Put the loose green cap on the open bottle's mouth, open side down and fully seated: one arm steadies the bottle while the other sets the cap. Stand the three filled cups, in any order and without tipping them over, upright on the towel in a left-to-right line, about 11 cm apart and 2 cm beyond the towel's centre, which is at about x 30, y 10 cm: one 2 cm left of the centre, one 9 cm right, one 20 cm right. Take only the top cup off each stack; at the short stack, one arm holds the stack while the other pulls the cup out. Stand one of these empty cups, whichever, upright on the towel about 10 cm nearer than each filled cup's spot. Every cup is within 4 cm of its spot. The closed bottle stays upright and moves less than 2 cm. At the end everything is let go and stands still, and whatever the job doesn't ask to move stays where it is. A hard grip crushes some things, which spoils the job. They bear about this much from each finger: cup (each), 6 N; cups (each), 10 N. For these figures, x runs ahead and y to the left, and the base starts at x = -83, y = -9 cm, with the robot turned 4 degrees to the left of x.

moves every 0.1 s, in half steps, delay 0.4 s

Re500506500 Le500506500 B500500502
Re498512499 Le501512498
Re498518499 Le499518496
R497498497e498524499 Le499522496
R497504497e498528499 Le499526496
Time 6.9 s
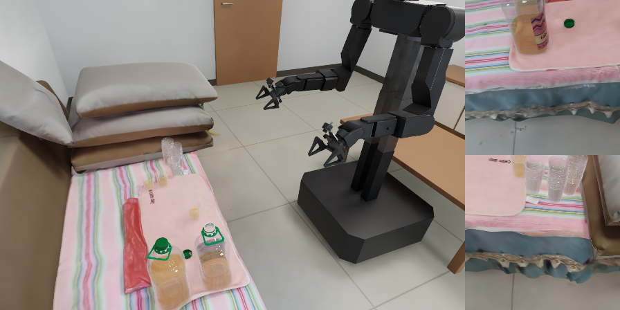C535 R538665604417551478466484592099e646644651 L582665475424553463466515593099e695644510

R498506499e498528499 Le499528497
R498504499e498528499 Le499528497
R496504501e497528501 Le499526496
R496504501e496526501 Le498526495
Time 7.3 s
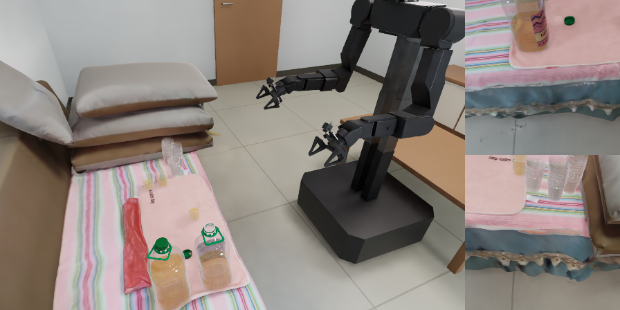C535 R538665603417552478466484592099e646645651 L583665476424554463465515593099e695645510

R497504503e496526501 L497502497e498526495
R495500502e495526502 L497502497e498526495
R495500502e493526502 L499502496e498526493
R496502501e493526502 L501504496e500526494
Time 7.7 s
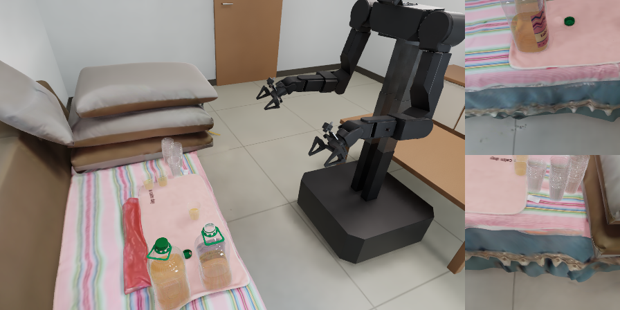C535 R538665603417552478465484592099e646648651 L583665476424554463465515593099e695648510

R497504503e495526502 L501506496e500526494
R499506504e497526503 L501506498e498526495
R499506502e497526503 L500506500e497526497
R500506500e495526502 L500508500e497526497
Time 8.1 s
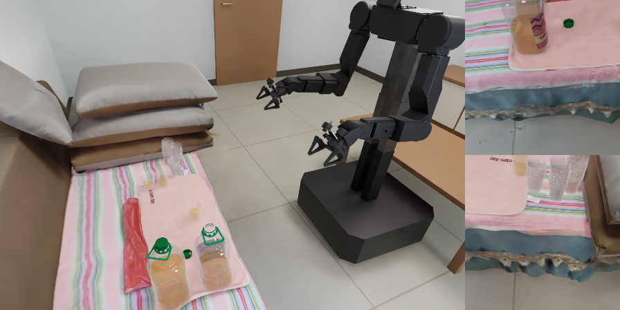C535 R538665603417552478465484592099e646651650 L582665476424553463465515593099e695651510

R500506500e496526501 L501508498e497526497
R500508500e496526501 L500506500e497526497
R500506500e496526501 L500506500e497526497
R500506500e496526501 L500506500e497526497
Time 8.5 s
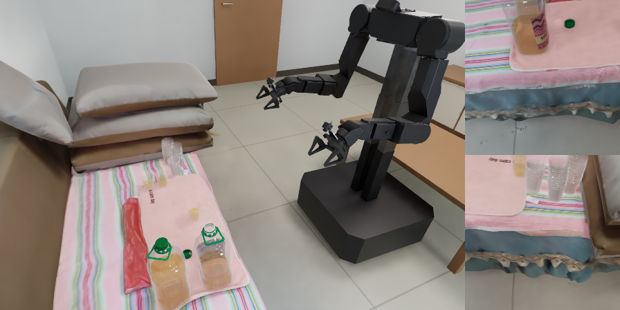C535 R538665603417551478466484593099e645654651 L582665475424553463465515593099e694654509

R499506502e496526501 L500506500e497526497
R500506500e496526501 L500506500e497526497
R500506500e496526501 L500506500e497526497
R500506500e496526501 L500506500e497526497
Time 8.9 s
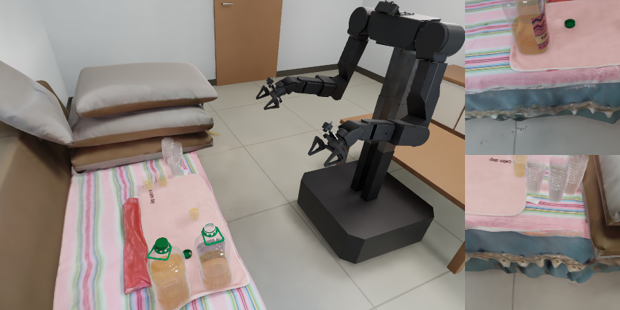C535 R538665603417551478466484592099e644656651 L582665475424553463465515593099e694657508

R500506500e496526501 L500506500e497526497
R500506500e494526500 L500506500e495526496
R500506500e494526500 L500506500e495526496
R500506500e494526500 L500506500e495526496
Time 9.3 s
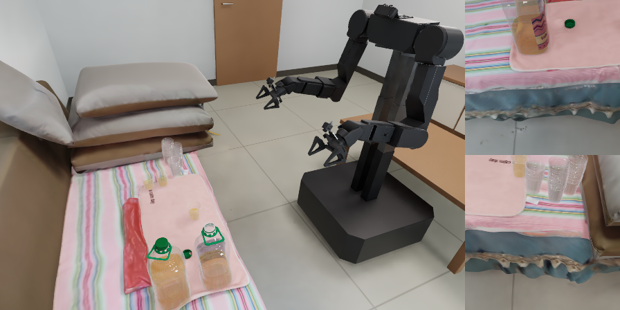C535 R538665603417551478466484592099e644659651 L582665475424553463465515593099e693659508

R500508500e494526500 L500506500e495526496
R500506500e494526500 L500506500e495526496
R502508501e494526500 L500508500e495526496
R500506500e494526500 L502508501e495526496
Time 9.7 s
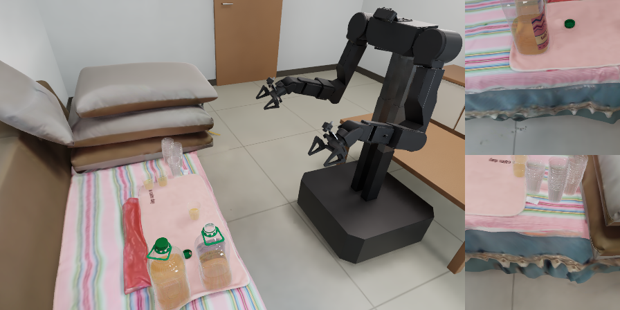C535 R538665603417551478466484592099e643662651 L582665475424553463465515593099e693662507

R500506500e492526499 L500506500e495526496
R500506500e492526499 L500506500e495526496
R500506500e494526500 L500506500e493526495
R500508500e494526500 L502508501e495526496
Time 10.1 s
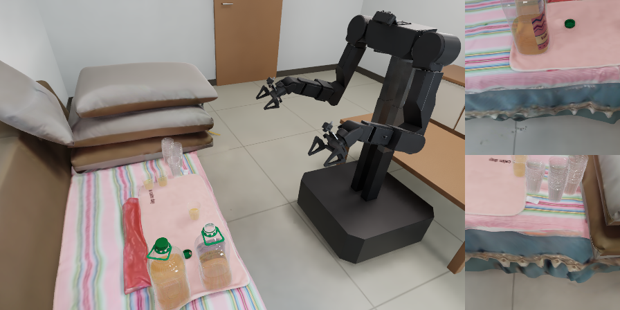C535 R538665603417551478466484592099e642665651 L582665475424553463465515593099e692665507

R500506500e492526499 L500508500e495526496
R500506500e494526500 L500506500e493526495
R500508500e494526500 L500506500e493526495
R500506500e492526499 L500508500e493526495
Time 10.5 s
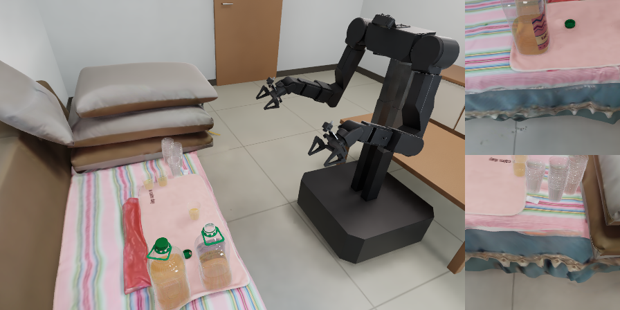C535 R538665603417551478466484592099e641668651 L582664475424553463465515593099e691668506

R500506500e492526499 L500508500e493526495
R500508500e492526499 L500506500e493526495
R500508500e492526499 L500506500e493526495
R500508500e492526499 L500508500e493526495
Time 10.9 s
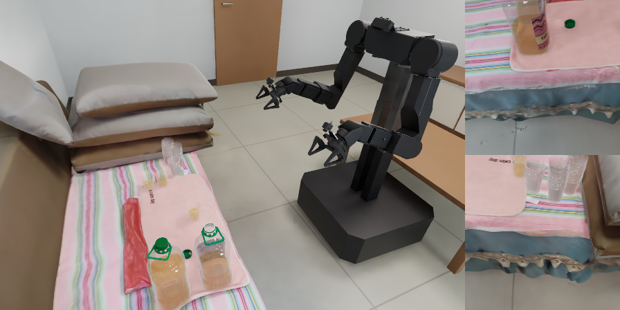C535 R538665603417551478466484592099e640671651 L582665475424553463465515593099e690671506

R500506500e492526499 L500508500e493524495
R500506500e492526499 L500508500e493526495
R502508501e492524499 L500506500e491524495
R500506500e491524501 L500504500e491524495
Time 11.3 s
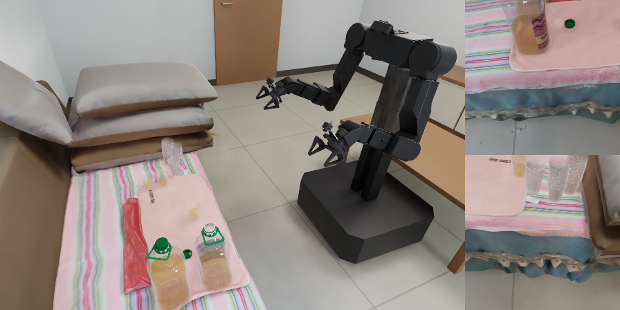C535 R538665603417551478466484592099e639673651 L582665475424553463465515593099e689673505

R500508500e490524498 L500506500e493524495
R500506500e490524498 L500508500e491524495
R501506498e490524498 L500506500e491524495
R500506500e490524498 L502506501e491524495
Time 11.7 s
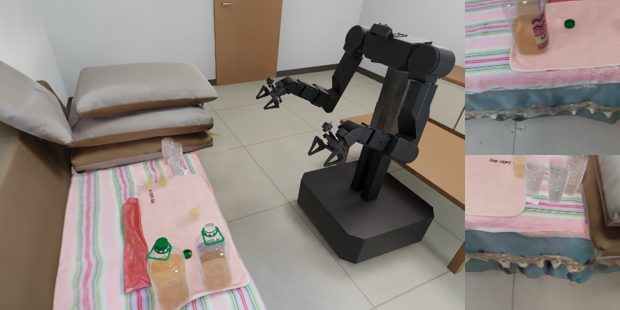C535 R538665603417551478466484592099e637676650 L582665475424553463465515593099e688676504

R500506500e490524498 L500506500e491524495
R500506500e490524498 L500506500e491524495
R500506500e490524498 L500506500e489524494
R499506502e490524498 L500506500e491524495
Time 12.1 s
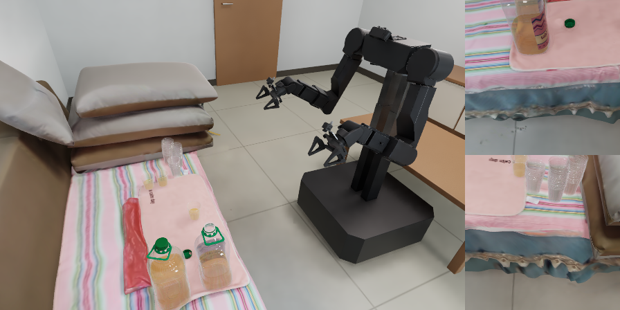C535 R538665603417551478466484592099e636679650 L582665475424553463465515593099e687679503

R500506500e490524498 L500506500e491524495
R502508501e490524498 L500506500e489524494
R500506500e488524498 L500506500e489524494
R500504500e488524498 L500506500e489524494
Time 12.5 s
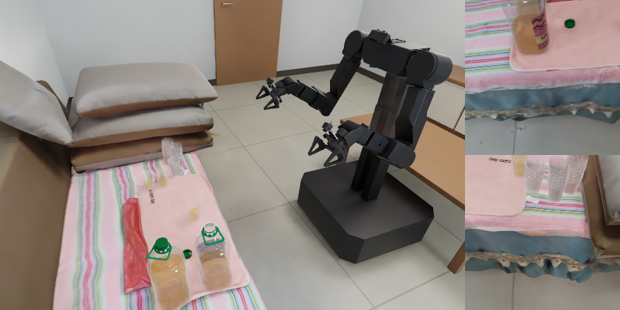C535 R538665603417551478466484592099e634681650 L582665475424553463465515593099e685681503

R500504500e488524498 L500508500e491524495
R502508501e490524498 L500506500e489524494
R500510500e488524498 L500506500e489524494
R500506500e488524498 L500506500e489524494
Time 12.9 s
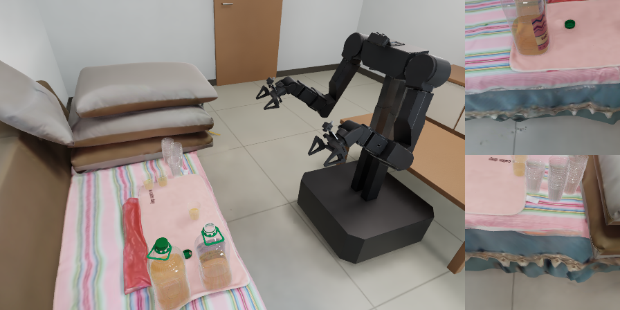C535 R538665603417551478466484592099e633684650 L582664475424553463465515593099e684684502

R500506500e486522497 L502508501e491524495
R500506500e488524498 L500508500e489524494
R500508500e488524498 L500506500e489522494
R500506500e488522498 L500506500e489522494
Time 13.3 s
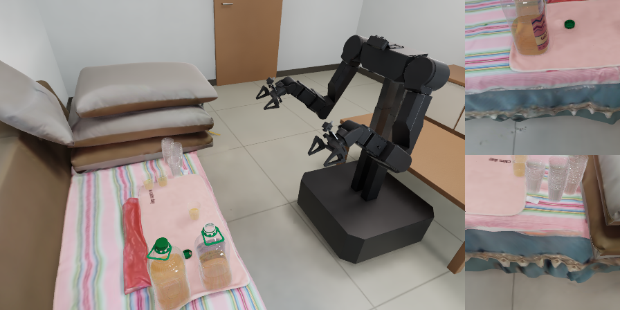C535 R538665603417551478466484592099e631686649 L582664475424553463465515593099e682686501

R500508500e488522498 L500506500e489522494
R502508501e485522499 L502508501e488522493
Re482524498 Le486524491
R501508498e484528496 L500510500e488528493
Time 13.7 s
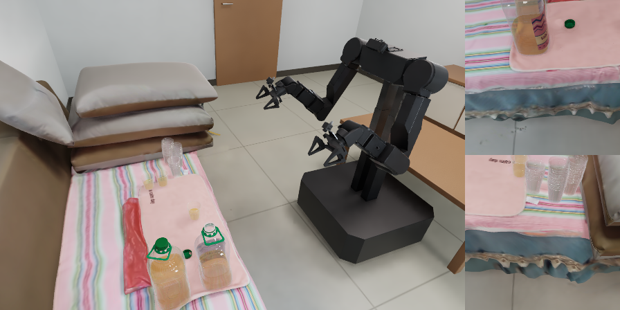C535 R538665603417551478466484592099e629688649 L582665475424553463465515593099e681688500

R501516498e489530496 L499516502e489528494
R501516498e489530496 L499514502e489528496
R501514498e490526498 L501514503e491526495
R500512500e490522498 L500512500e493522495
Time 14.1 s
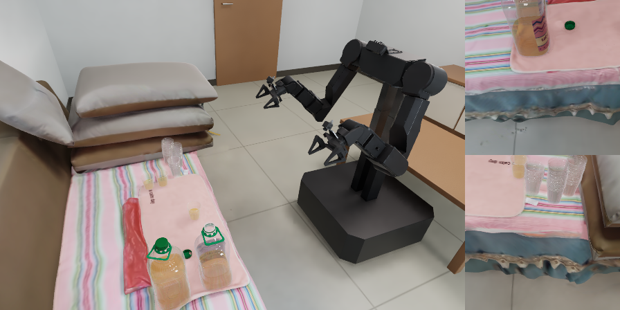C535 R538664603417551478466484592099e627690649 L582664475424553463465515593099e679690499

R500510500e492518499 L500512500e495518496
R502510501e492516499 L502510501e492514497
R502508501e490514498 L502508501e491514495
R500504500e490514498 L500504500e491514495
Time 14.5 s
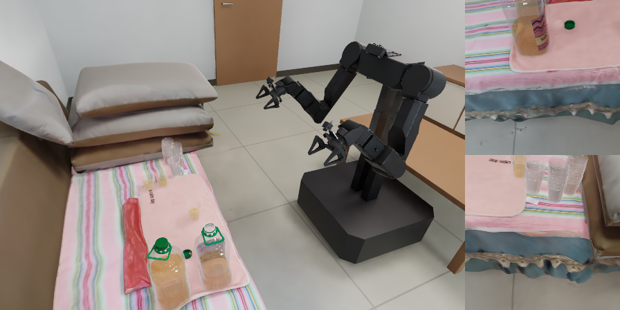C535 R538664603417551478466484592099e626692648 L582664475424553463465515593099e678692499

R502506501e490514498 L500506500e491514495
R502506501e490514498 L500504500e489514494
Re488514498 L498502499e489514494
R500506500e490514498 L502506501e493514495
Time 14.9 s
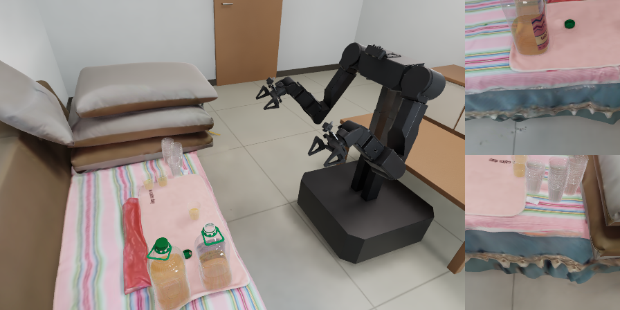C535 R538665603417551478466484592099e625693648 L582665475424553463465515593099e677693498

R502506501e488514498 L502506501e491514495
Re488514498 Le491514495
R502506501e490514498 L502506501e491514495
R502506501e490514498 L502506501e491514495
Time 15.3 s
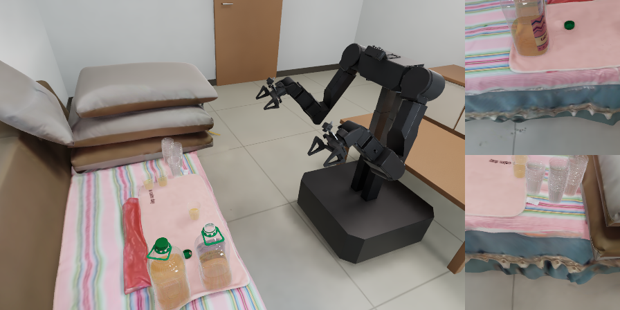C535 R538665603417551478466484592099e625694648 L582665475424553463465515593099e677694498

Re488514498 Le491514495
R502506501e490514498 L502508501e491514497
R502506501e488514498 L502506501e489514496
Re488514498 Le489514494
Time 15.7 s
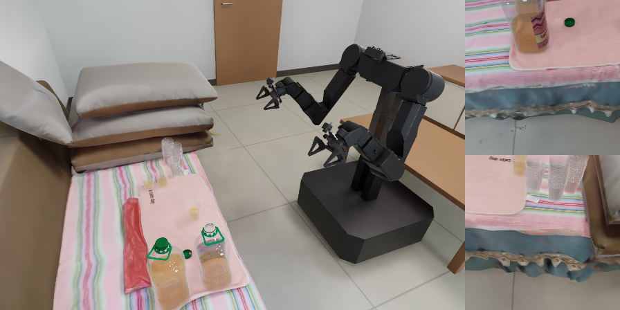C535 R538665603417551478466484592099e624695648 L582665475424553463465515593099e676694498

R502508501e492512499 L500506500e491512495
R502506501e492512499 L502504501e491510497
R502506501e492510499 L502504501e491510495
Re492510499 Le493510495
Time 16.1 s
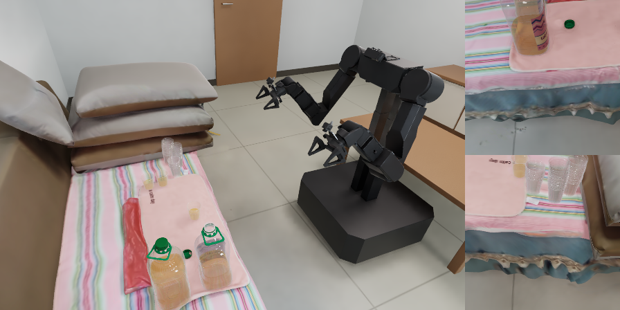C535 R538665603417551478466484592099e623695648 L582665475424553463465515593099e676695497

R500506500e494508498 L500506500e497508497
R502504501 L502504501
R502504501 L502504501
R502504501 L502504501
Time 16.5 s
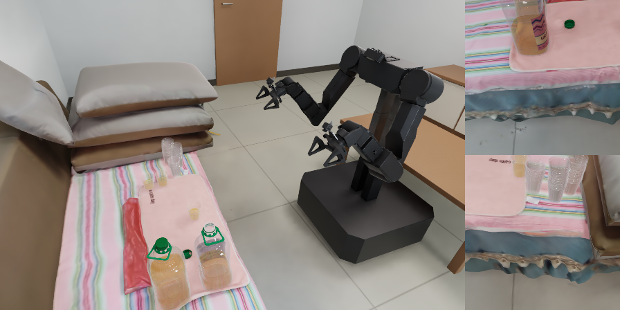C535 R538665603417551478466484592099e623696648 L582665475424553463465515593099e675696497

R502504501 L502504501
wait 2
B505501500
B510502500
B515502500
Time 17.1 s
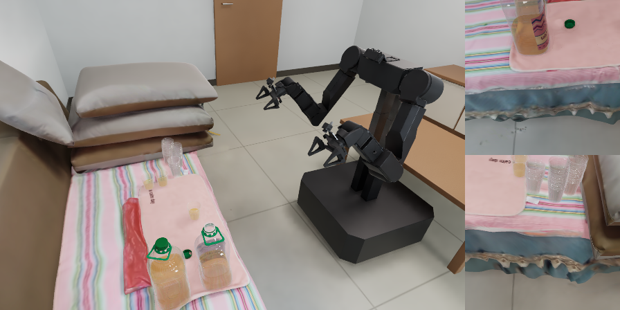C535 R538665603417551478466484592099e623696648 L582665475424553463465515593099e675696497

B519503501
B520504501
B521505501
B520505501
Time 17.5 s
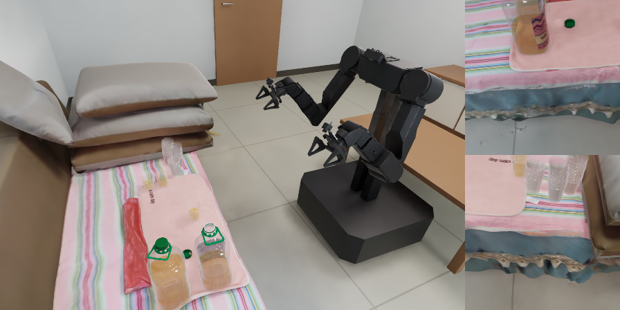C535 R538665603417551478466484592099e623696648 L582665475424553463465515593099e675696497

B520505501
B520505501
B520505501
B520505501
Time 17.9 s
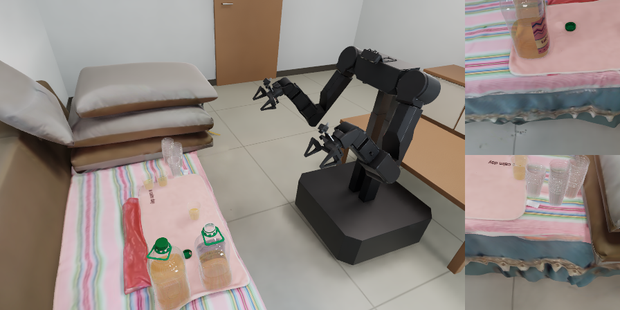C535 R533665601417551478466484592099e618696645 L578665473424553463465515593099e670696495

B521505501
B521505501
B521505501
B520505501
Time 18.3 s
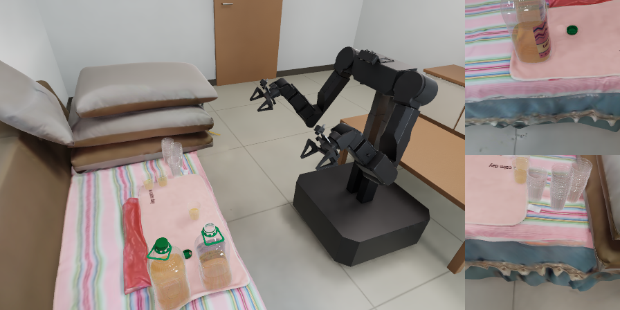C535 R529665598417551478465484592099e614696643 L574665470424553463465515593099e666696492

B520505501
B520505501
B520505501
B520505501
